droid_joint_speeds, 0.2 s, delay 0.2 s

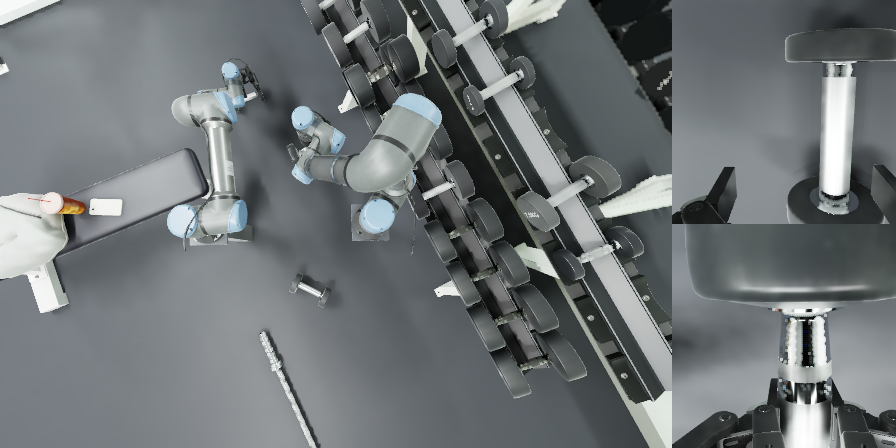R joints -34 -100 -135 -37 87 122, 340 -105 494, 2 -5 -100, -92 -39 0, 30. L joints -84 -178 -53 -19 95 74, 855 330 152, 32 13 -94, -87 -35 -34, 87. Camera -127 -185 1708, 10 -1 -99, -3 -100 1

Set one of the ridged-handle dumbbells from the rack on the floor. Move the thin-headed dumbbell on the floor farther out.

[-0.01, -0.80, 0.32, 0.50, 0.07, -0.02, 1.00, -0.06, 0.40, -0.55, 0.15, 0.02, -0.06, 0.00]
